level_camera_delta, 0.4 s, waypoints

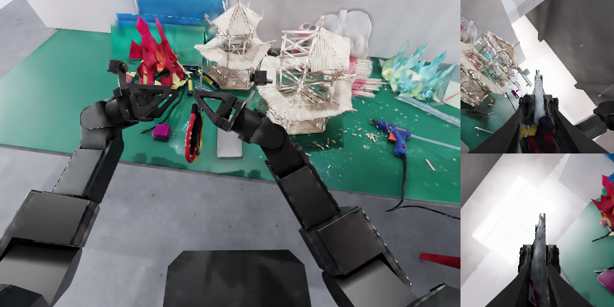R -62 310 317, -86 -23 45, 11 79 61, 18. L -130 313 332, 94 -28 21, -11 -79 -60, 35. Base. Camera 550, 0 87 50, 100 0 0

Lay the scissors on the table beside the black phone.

R500500500500500500482 L540487511500498500501 B500500500
